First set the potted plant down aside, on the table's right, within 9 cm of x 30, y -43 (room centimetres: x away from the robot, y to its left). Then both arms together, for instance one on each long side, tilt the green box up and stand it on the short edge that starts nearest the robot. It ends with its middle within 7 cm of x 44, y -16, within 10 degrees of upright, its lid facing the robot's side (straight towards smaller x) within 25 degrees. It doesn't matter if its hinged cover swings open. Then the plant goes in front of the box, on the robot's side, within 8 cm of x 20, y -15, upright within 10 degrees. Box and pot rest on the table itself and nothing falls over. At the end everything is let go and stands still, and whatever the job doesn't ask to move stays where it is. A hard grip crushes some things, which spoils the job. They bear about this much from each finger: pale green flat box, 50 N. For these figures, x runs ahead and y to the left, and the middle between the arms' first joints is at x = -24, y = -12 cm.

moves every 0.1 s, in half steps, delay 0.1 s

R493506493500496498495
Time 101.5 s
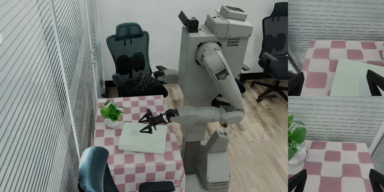C534 R479789707407536490489499599089e637780717 L492792586407537492491497600089e651779606

R485518491499492494495 L499498494
R468526479499486492491 L499498494
R458536472499482490494
R453538467499478490492
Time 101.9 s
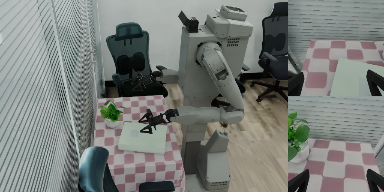C534 R475791704409538484482499598080e633782720 L492792586407537492491497600089e651779606

R452536471499478490495
R452536473499480488492
R452536471499480488494
R453534467499478490491
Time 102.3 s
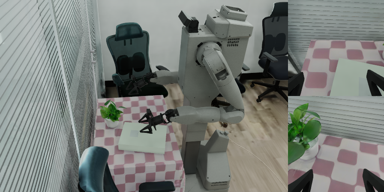C534 R467798696416545469466502594069e620785727 L492792586407537492491497600089e651779606

R452534471499480490495
R450536475499480490492
R450534473499480490495
R450534473499480488492
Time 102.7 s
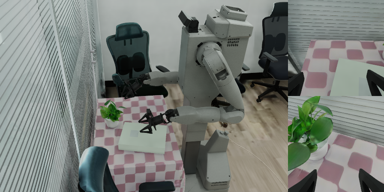C534 R458804688425549456452505588058e606786733 L492792586407537492491497600089e651779606

R450534475499480488495
R450532475499480490491
R454530480501482492494
R467520489501490494500
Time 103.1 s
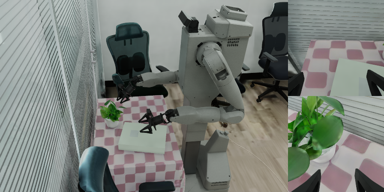C534 R450811681437554445439510579046e591786736 L492792586407537492491497600089e651779606

R471516491499492494496
R475516488499490494495
R479522490501492492500
R480514496500494496500
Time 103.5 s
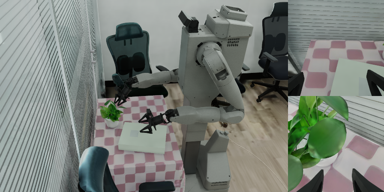C534 R446815678444557440434512574040e582785738 L492792586407537492491497600089e651779606

R482510498498496496500
R490510501
R492510499500498496500
R492512495
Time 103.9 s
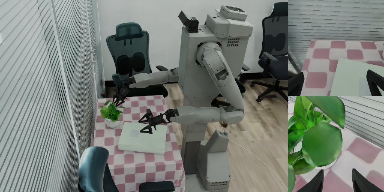C534 R443815677446557438431513572040e577784738 L492792586407537492491497600089e651779606

R488512497498496496500
R486510497498496496500e475494508
R490508501
R493504505
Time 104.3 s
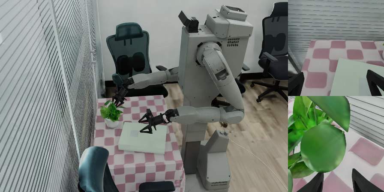C534 R442817674450558436429514569040e574784738 L493792586407537492491497600089e651779606

R497504506
R497506506
R497506506
R500504504
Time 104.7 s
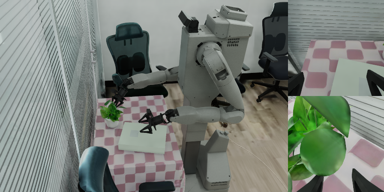C534 R441817674450558436429514569040e573783739 L493792586407537492491497600089e651779606

hold
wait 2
R493502493
R485506485
R473510467
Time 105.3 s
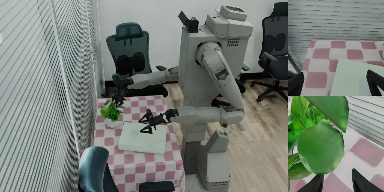C534 R441818675450559436429515569040e572783738 L493792586407537492491497600089e651779606

R465506450
R462506438
R459506442
R462512456
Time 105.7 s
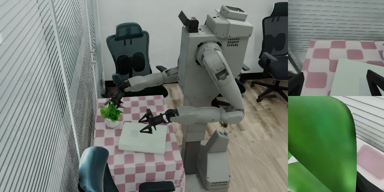C534 R435821667451559436429516569040e566783732 L493792586407537492491497600089e651779606

R467514463
R477520472
R482524476
R488520483
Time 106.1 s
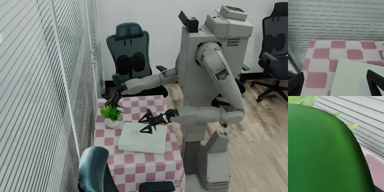C534 R429824661450558436429516569040e560782727 L493792586407537492491497600089e651779606

R491514487
R495506491500500500460
R499506492500500500460
R500506496502500500475
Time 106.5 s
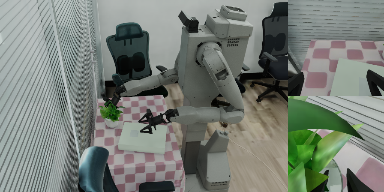C534 R427825659450557435429516569016e558782725 L493792586407537492491497600089e651779606

R502510498502500498493
R502506498502500500494
R502504496502500500494
R502486496498500498494
R502466498496500496494
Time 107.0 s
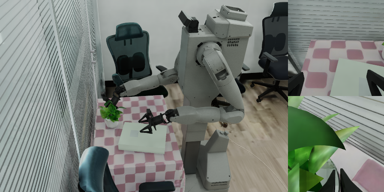C534 R427825659450557435429516569007e558782724 L493792586407537492491497600089e651779606

R502446498493500491494
R500428496489498493494
R497440494488498497494
R486452495492500503494
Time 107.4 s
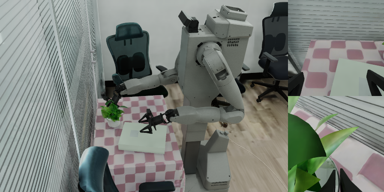C534 R430822659454561435431522569006e559782725 L493792586407537492491497600089e651779606

R488470499494500503494
R492474497494498503494
R492474497494498503494
R492474495494498503494
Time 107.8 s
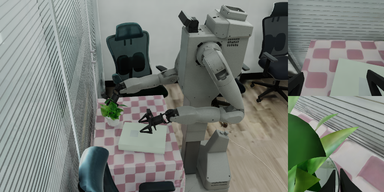C534 R429820659454560435431522569006e558782725 L493792586407537492491497600089e651779606

R492478497
R494484497
R496490498
hold
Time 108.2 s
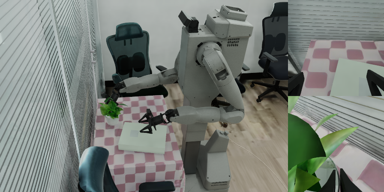C534 R428817658454558433430523568006e558782725 L493792586407537492491497600089e651779606

hold
hold
R505500513500502500494
R510500525500504500494
R518504548500508500494
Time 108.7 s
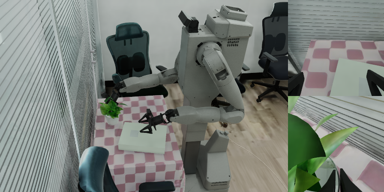C534 R428816659453557433431523568006e559782726 L493792586407537492491497600089e651779606

R526512565502510498494
R529514571502510498494
R531514571502508498494
R530510567502508498494
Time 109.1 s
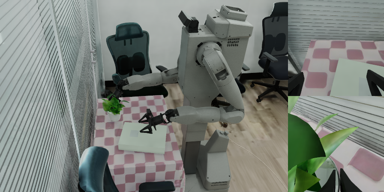C534 R432816671449557436435523572006e566783731 L493792586407537492491497600089e651779606

R528508567502510498494
R528508567502510500494
R530510565502510500494
R530512565500508498494
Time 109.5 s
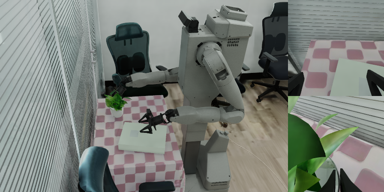C534 R437816684445557439439523576006e573784737 L493792586407537492491497600089e651779606

R530510565500508498494
R528508565502508500494
R528506567502510500494
R530508565502510498494
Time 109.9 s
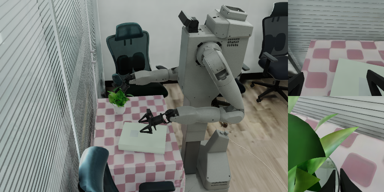C534 R442817697442557443444523580006e581784742 L493792586407537492491497600089e651779606

R530510565500510498494e539492534
R530514565500508498494e537490536
R528514569502506500494
R526522565
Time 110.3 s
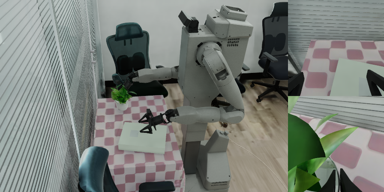C534 R446818709438557446449523583006e588783747 L493792586407537492491497600089e651779606

R524526548
R521526532
R513530527
R510528521
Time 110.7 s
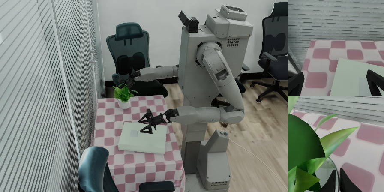C534 R450821718438557447450523583006e592781751 L493792586407537492491497600089e651779606

R508526519
R509524515
R505518513
R503518510
